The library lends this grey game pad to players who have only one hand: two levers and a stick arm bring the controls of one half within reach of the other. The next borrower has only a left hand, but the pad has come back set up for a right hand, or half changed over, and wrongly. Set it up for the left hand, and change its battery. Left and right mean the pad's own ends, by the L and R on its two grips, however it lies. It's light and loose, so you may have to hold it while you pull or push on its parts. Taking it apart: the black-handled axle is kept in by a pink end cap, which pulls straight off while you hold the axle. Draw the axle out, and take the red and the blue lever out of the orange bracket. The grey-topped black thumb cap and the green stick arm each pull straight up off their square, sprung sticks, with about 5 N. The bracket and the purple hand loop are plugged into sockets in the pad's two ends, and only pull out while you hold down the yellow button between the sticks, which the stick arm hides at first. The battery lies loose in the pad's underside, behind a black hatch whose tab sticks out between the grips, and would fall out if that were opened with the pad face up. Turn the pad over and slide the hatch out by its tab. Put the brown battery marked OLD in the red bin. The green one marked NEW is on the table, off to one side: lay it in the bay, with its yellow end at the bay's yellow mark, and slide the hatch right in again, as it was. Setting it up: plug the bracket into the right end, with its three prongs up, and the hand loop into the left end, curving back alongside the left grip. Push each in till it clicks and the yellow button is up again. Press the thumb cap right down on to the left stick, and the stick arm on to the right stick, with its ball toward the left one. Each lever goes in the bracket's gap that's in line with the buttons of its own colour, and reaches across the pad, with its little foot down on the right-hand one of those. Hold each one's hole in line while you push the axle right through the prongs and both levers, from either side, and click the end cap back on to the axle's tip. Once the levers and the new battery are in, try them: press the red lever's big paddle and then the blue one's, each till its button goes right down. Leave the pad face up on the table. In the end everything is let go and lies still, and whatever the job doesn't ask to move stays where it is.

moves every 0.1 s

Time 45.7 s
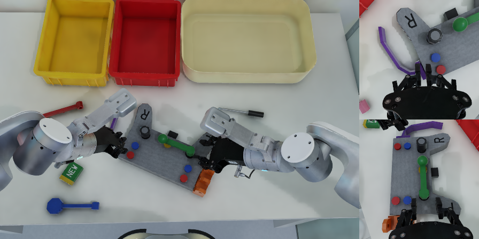C568 R517694311437573526539501592033e619623246 L471697318537586536569500428008e382632249

L546494474499491501500
L537494481500494500491
L527495486500496500491
L512497494e508498510
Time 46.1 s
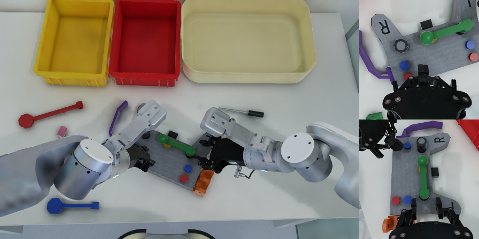C568 R517694311436573526539501592033e619623246 L486695310532587539577500437000e390638258

L505499497e502495504
hold
hold
hold
L502509503
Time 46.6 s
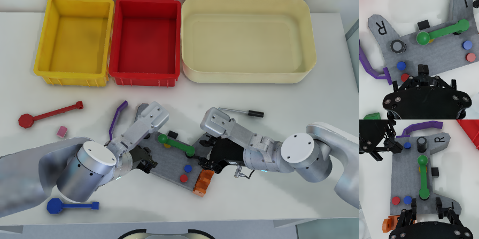C568 R517694311437573526539502592033e618623246 L487696310532586539577500436000e391638259

L504519506
R494507502 L505525505
R487514505 L504525504
R486516503 L502517500
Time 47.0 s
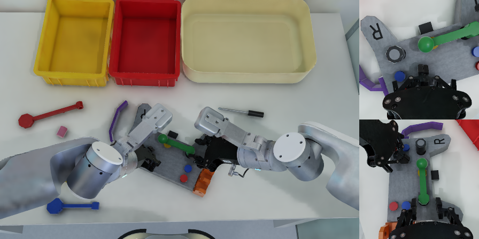C568 R513697313436572527540501592033e617625249 L488704312532586539577500436000e393641259

R488514502 L499511496
R492510501 L499506496
R494508500 L499505496
R497505500 L500503498
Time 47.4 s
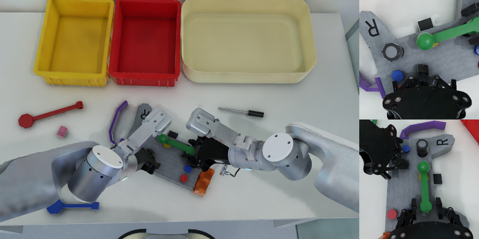C568 R510701313436573526540501592033e614627252 L488706311532586539577500437000e393642259

R499503500 L500502498
R500502500500500500467 L500502498
R500501499500500500467 L500502498
R500501499500500499480 L500502498
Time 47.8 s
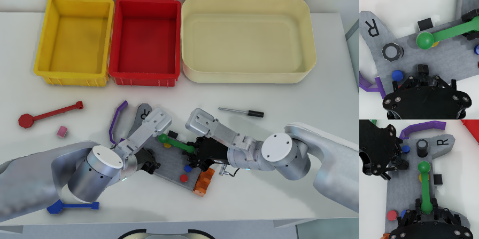C568 R510701314436572526540501592020e614627252 L488706311532586539577500437000e393642259

R500501499500500499482 L500502498
R500501499500500500482 L500502498
R501501500500500500482 L499502499
R501497500 L499502499
R501493500 L500502498
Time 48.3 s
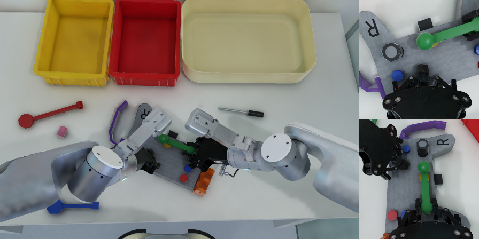C568 R510701313437573526540501592020e614627252 L488706311532586539577500437000e393642259

R500487500 L500502498
R499481501 L499502499
R498479504 L498502500
R497481505 L497503500
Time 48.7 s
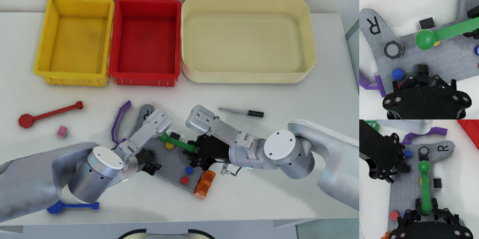C568 R510696313437573526540502592020e615625252 L489706311533586539577500436000e393642259

R499492502 L498502501
R499495501 L498502501
R500497501 L498502501
R500497501 L498502501
R500497502 L498502501
R499497502 L498502501
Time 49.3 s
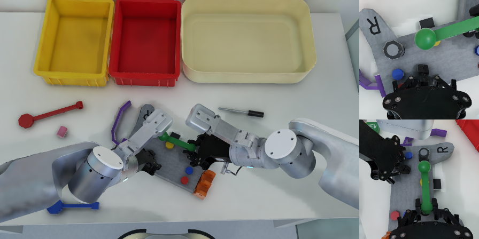C568 R510695313437573526540501592020e615625251 L489706311533586539577500436000e393642259

R499497501 L498502501
R500499501 L498502501e499496501
R500499500 L498502501e499496501
L498502501
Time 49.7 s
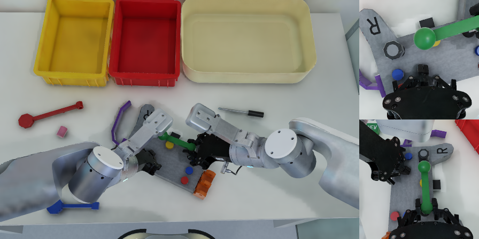C568 R510695313437573526540501592020e616625251 L489706311533586539577500436000e392641259

L498502501
L498502500
L498502500
R527500506500505499490 L496486499499500500500
R554501511499510498490 L494471497
R568502514499513497490 L496466502
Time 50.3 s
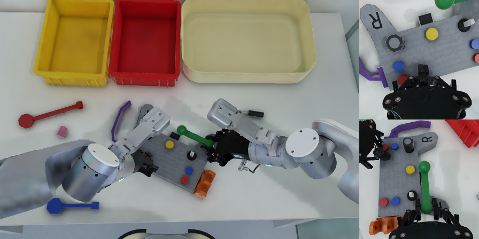C568 R521695315439574530546501589020e619623245 L487702308532588536577498436000e391639259

R567502513499512497490 L498473504
R566507513499512497490 L499485503
R565511514499513498490 L500492504
R546527509498509498490 L500495503
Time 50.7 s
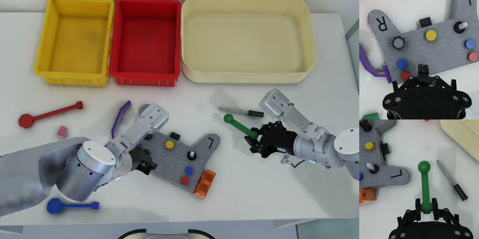C568 R550697322449576540562500578020e624620233 L487697308532587537577499436000e390637259

R529543504498505498490 L500495503
R512538498e498514503 L500495503
R505526497e498512501 L500496504
R499514497 L500497503e500493502
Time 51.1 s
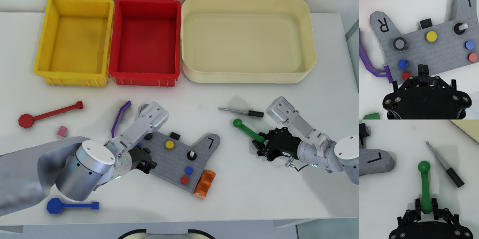C568 R555709323451577541564500576020e624623233 L487696309532587538577499436000e390636259

R499510498 L500498501e500492503
R500506499
R500504498
R500503498
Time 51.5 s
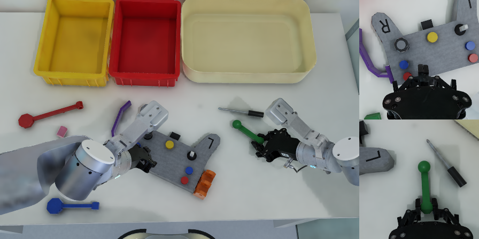C568 R555710323451577541564501577020e624624233 L486695309532587538577500436000e390635259

R500503499
R500503499
R500503498
R500502499
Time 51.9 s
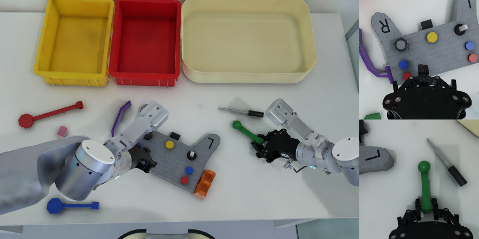C568 R555711323451577541564501577020e624624234 L487695309532587538577499436000e390635259

hold
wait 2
R500500499500500500518 L499492505501512498514
R500500500500500500518 L498483510501523495507
R497479499500500500515 L491486517502523495508
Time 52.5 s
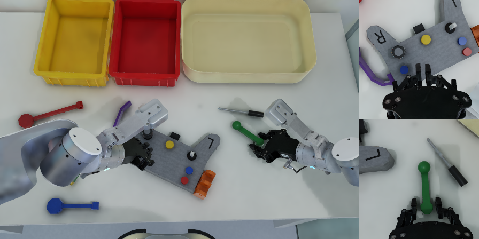C568 R555710322451578540564501577034e624624234 L487692311544584531561497421007e387631257

R495458498500499500500 L492492516502525495500
R473455495501493499495 L491498513501523496514e496477501
R454466488500487497494 L490500512501521497512e499480504
R439481482499483496486 L490501513501521498520
